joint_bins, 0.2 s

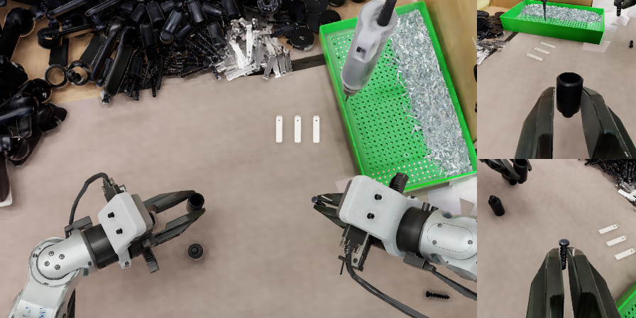R joints -58 -72 65 -20 59 9 19, 262 -41 106, 29 79 -54, 94 -34 1, 5. L joints -6 53 -11 -3 -39 -4 -46, 258 117 74, 49 -83 -26, -86 -51 3, 19. Camera 142 8 852, 22 7 -97, 6 -100 -6

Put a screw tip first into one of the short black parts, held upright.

143 130 126 128 126 108 117 0 117 108 121 135 135 124 132 0
